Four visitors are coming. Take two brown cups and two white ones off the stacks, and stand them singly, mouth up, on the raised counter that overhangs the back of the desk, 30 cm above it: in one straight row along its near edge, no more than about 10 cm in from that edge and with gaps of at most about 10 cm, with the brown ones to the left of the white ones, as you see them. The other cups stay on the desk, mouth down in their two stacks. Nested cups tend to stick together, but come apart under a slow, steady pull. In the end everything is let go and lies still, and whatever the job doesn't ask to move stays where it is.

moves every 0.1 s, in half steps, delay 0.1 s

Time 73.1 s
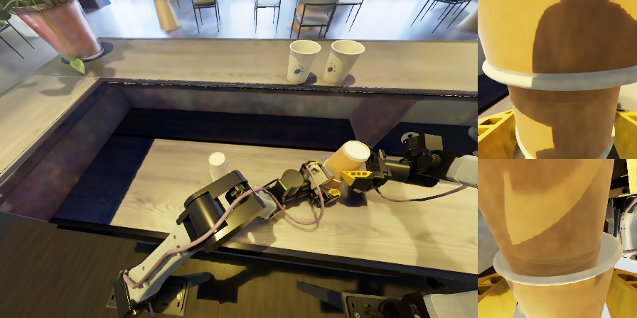C557 R571603313407516533465490407079 L575628313595505531531501405085

R496438510527496503500 L496522499495500506500
R495444509527496503500 L496522499495502506500
R496446507527496503500 L496520499495502506500
R495446506524496503500 L496520499495500506500
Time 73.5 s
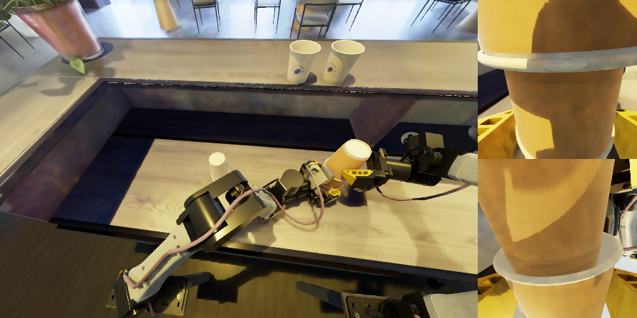C557 R571602313407516533465491407079 L575628313595505531531501405085

R495446506524496503500 L496520499495500506500
R496446507524496503500 L496520499495500506500
R496446507527496503500 L496520499495500506500
R496446507527496503500 L496520499495500506500
R496446507527496503500 L496520499495500506500
R495446506526496502500 L496520499495500506500
R495446506524496503500 L496520499495500506500
R495446506524496503500 L494520500495500506500
R496446507527496503500 L496520499495500506500
R496446507527496503500 L496520499496500507500
R496446507527496503500 L497520497497500506500
R495446506527496503500 L497520497497500506500
R495446506524496503500 L497518497496500507500
R495446506524496503500 L496518499495500506500
R495446506524496503500 L496520499495500506500
R495446506524496503500 L496520499497500506500
R493436502520496505500 L496510499497500506514
R493424496516496507500 L496498499497500506510
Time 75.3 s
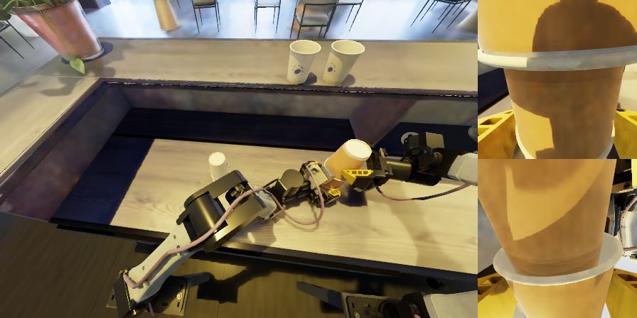C557 R571602313407516533465491407079 L575628313595505531531500405087

R491398495514496505500 L483494495496500507506
R493374493516496504500 L474470492
R488346495523494499500 L454454488504502501500
R484336493530494495500 L439440484506502503500
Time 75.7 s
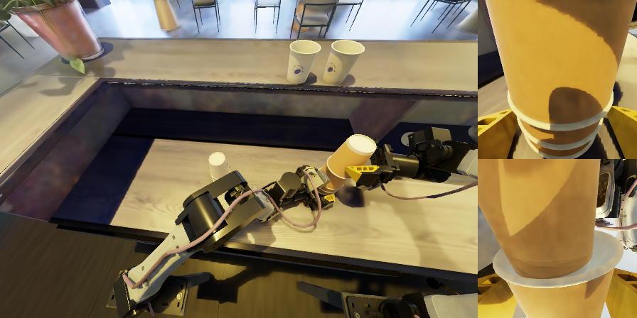C557 R571595313407516532466487407079 L571635310594515530531497405094

R460340499550486478500 L426438483506502503500
R441350502568478465500 L425434487507500501500
R431370507582474456500 L442430489510502498500
R435390511590476453500 L459426494511502494500
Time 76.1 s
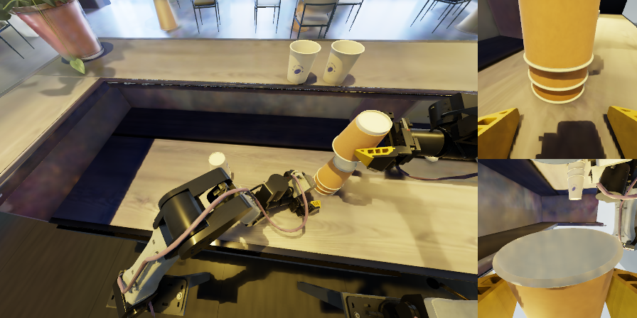C557 R565576314406521528473508404079 L558637306592526530532495405094

R445410512592480454500 L483424501515504490500
R450414513593480456500 L497426506518504487500
R452408513597482457500 L506428508518504487500
R454402514600482460500 L507428510516502485500
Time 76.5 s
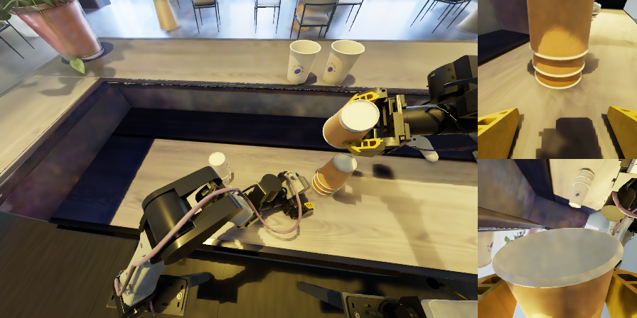C557 R556568316408533523492542410079 L553636304591529529532494405094

R452402516601482462500 L507428510516502485500
R453394519605482464500 L507426510518502484500
R451388523609482465500 L507426510518502484500
R451386526611482466500 L509426511518502484500
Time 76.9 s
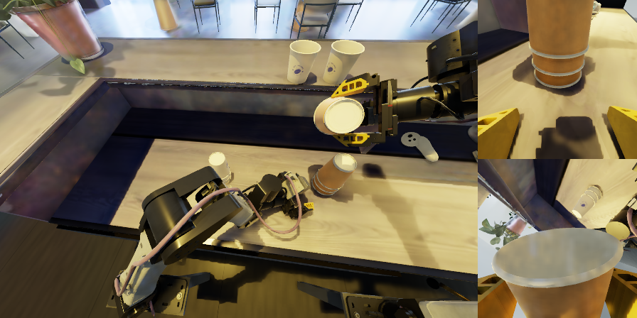C557 R547562318413542525513569429079 L553637304591530529532494405094

R450382530611484469500 L509424511518502484500
R449380534614484472500 L509424511518502484500
R448382539614486475500 L509424511518502484500
R446382543614488475500 L509424511518502484500
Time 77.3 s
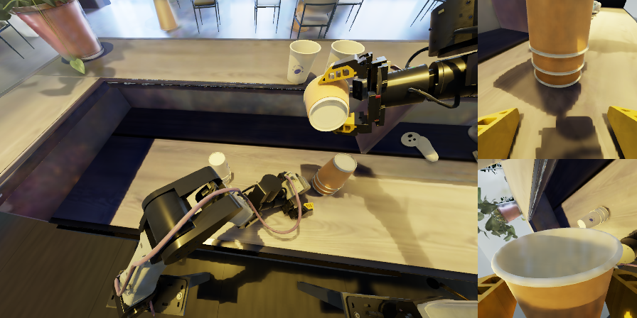C557 R539555320417546532533586462079 L553637304591530529532494405094

R444378549617490477500 L509424511518502484500
R442372553618492479500 L507432510516502485500
R444370557618494482500 L506450508514502488500
R444364557620498486500 L504476504508502494500
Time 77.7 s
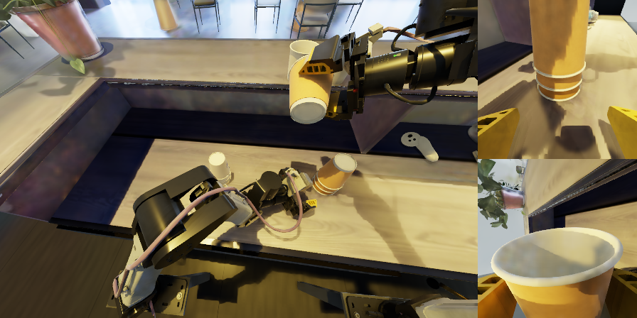C557 R530550325421544542549587501079 L554629305592523530531498405094

R444358557621500487500 L501494501
R444354554621504490500
R445354556621508493500
R447354557623510494500
